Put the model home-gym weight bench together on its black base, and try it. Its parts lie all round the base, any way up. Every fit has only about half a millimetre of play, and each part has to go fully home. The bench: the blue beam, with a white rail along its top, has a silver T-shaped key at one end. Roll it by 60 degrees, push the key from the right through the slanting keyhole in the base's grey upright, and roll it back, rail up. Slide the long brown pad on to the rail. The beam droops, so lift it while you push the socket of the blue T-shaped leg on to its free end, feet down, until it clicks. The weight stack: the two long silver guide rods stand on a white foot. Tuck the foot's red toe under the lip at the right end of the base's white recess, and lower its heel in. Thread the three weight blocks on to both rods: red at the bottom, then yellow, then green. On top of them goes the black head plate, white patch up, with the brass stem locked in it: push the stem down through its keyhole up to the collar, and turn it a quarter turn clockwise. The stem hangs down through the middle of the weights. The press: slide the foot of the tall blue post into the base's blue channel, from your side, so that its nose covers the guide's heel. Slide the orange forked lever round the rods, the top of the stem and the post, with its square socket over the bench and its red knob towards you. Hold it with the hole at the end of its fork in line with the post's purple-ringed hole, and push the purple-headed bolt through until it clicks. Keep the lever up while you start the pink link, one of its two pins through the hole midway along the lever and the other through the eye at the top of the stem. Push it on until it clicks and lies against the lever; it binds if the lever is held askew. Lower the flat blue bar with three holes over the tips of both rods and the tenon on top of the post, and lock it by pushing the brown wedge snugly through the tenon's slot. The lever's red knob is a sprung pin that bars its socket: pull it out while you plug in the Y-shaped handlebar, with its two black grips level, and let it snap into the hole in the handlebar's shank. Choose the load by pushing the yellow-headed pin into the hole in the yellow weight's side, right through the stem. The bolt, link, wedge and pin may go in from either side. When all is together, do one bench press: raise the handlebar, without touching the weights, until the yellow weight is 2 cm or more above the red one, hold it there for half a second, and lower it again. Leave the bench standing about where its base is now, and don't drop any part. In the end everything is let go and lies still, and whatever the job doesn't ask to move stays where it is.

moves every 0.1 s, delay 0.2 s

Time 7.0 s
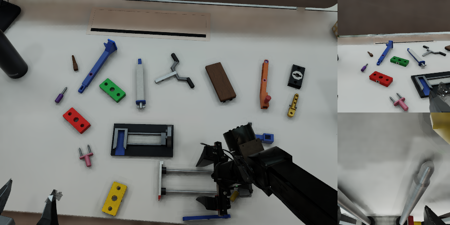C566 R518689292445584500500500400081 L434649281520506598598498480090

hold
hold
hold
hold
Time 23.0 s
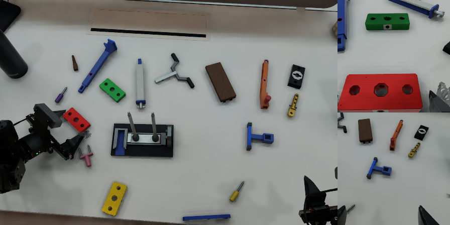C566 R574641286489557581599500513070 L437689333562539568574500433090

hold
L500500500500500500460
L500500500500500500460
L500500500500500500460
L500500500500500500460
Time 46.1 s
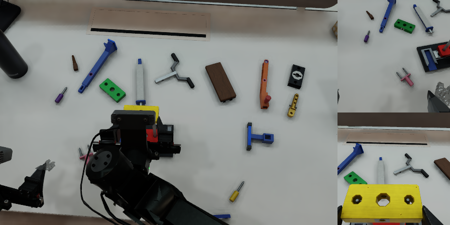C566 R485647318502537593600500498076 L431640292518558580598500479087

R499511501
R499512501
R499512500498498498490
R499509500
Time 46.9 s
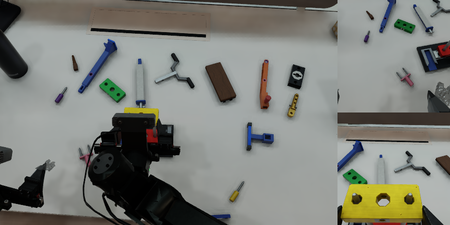C566 R485650318502537593600500498076 L431640292518558580598500479087

R499503500
R500502500
hold
hold
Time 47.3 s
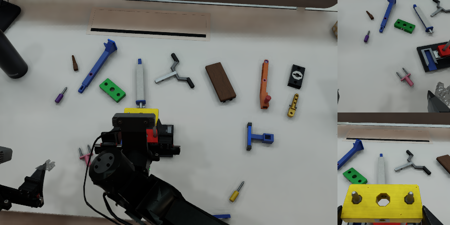C566 R485650318501538593600499499076 L431640292518558580598500479087

hold
hold
R499512499
R499525498
R499535499
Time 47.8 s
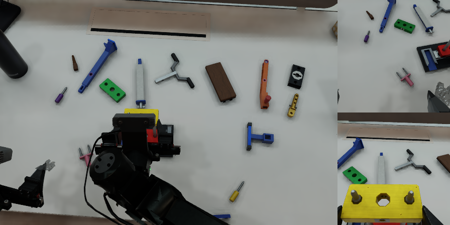C566 R485652318501538593600500499076 L431640292518558580598500479087

R499536500
R499532501
R499527501
R499518501
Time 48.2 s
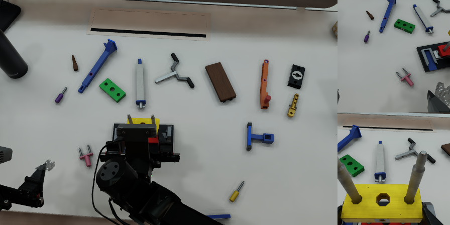C566 R485666318501538592600499500076 L431640292518558580598500479087

R499514501
R499514500
R499514500
R499511500
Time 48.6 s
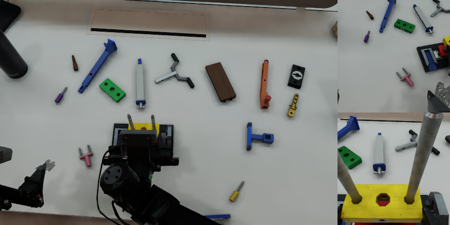C566 R485672318501538593600499499076 L431640292518558580598500479087

R500508500
R500507500
R500508500
R500509500501500500490
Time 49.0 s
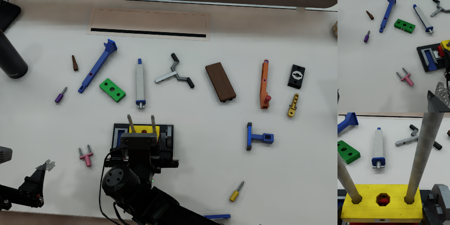C566 R485676318501538593600500499076 L431640292518558580598500479087

R500509501
R500505500
hold
hold
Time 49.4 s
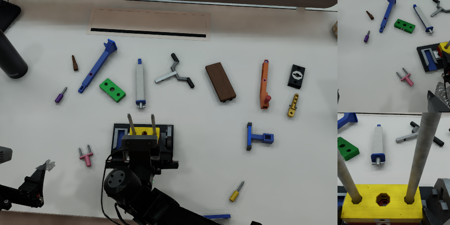C566 R485679318501537593600500499076 L431640292518558580598500479087

hold
R500500500500501500514
R500500500500501500512
R500500500500501500510
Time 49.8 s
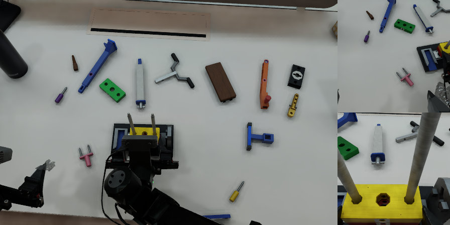C566 R485679318501537593600500500077 L431640292518558580598500479087

hold
hold
hold
R500499494
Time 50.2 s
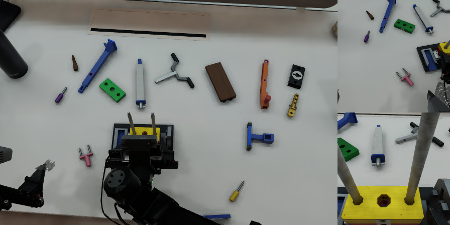C566 R485678318501537593600500499086 L431640292518558580598500479087

R500496489
R500495487
R500494492
R502494494
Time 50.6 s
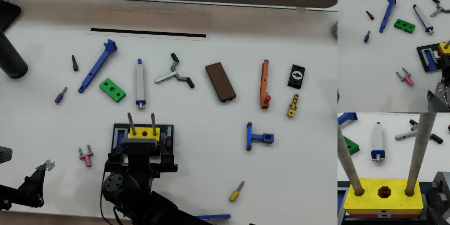C566 R484678315501537593600499499086 L431640292518558580598500479087

R502495494
R501494493
R501494492
R502495492
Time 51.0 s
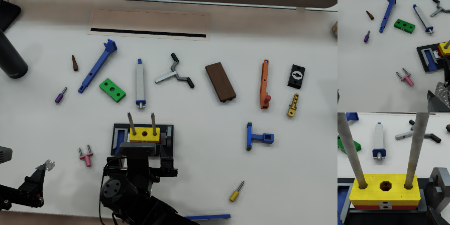C566 R484677313501537593600499499086 L431640292518558580598500479087

R502496496
R502497499
R502497500
R502497500
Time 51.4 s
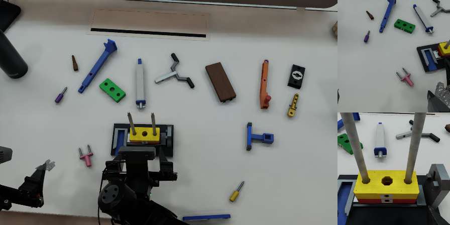C566 R484677311501537593600499499086 L431640292518558580598500479087

R502497500
R501498500
hold
hold
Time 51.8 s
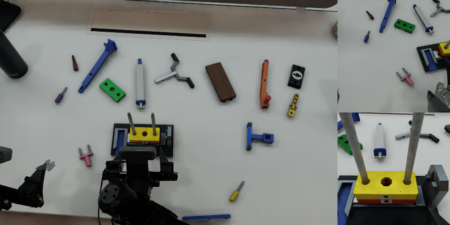C566 R485676311501537593600499499086 L431640292518558580598500479087

hold
R507489499499499500500 L504500513500503500500
R515478498498499499500 L508499526499507501500
R530467504496499499500 L514501545500512501500
R542466509494498498500 L518503556500515501500
R554469511493498496500 L521511563501516501500
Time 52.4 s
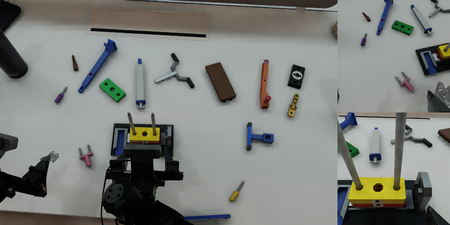C566 R491668310502538592600500499086 L434641301523560577596499472087

R559472509492497496500 L522518564501517501500
R561476504491496496500 L521527561501516501500
R563480500491495497500 L520532558502516501500
R563484494491494497500 L520540552502515500500
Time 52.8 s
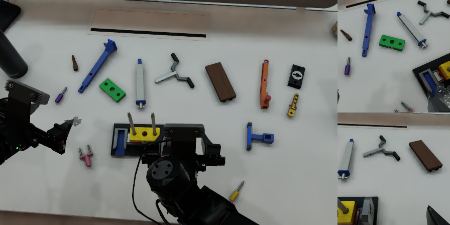C566 R515654314504546589600497497086 L442649325537562570589499454087

R563486490492494498500 L520544548502514500500
R562489484492493498500 L519546540503513500500
R561491479493493499500 L517546534503511499500
R558492471494492500500 L513538523502508499500
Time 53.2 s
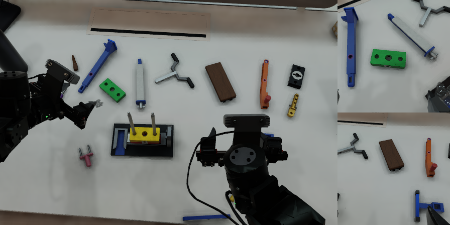C566 R542646310501553585600496500086 L449668344548562562580499440087

R556493465494491500500 L510529514502506499500
R547495460496491500500 L507512507503504500500
R539497457497491501500 L504502502
R524499463499491501500 L502497500
